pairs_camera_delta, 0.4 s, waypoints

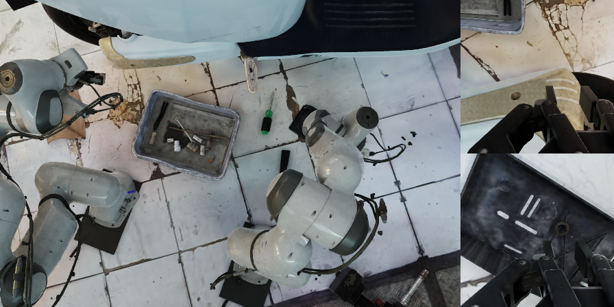R 403 -63 1299, 2 12 99, -100 -8 3, 30. L -421 -245 1053, 18 -24 95, -97 -23 12, 34. Camera 1338, -3 -14 -99

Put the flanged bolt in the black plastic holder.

R: position x=+106 y=-36 z=-71 rotation rx=-0.6 ry=-6.4 rz=+9.8 grip=+1 | L: position x=-63 y=+21 z=+158 rotation rx=-14.2 ry=-0.9 rz=-15.8 grip=-3
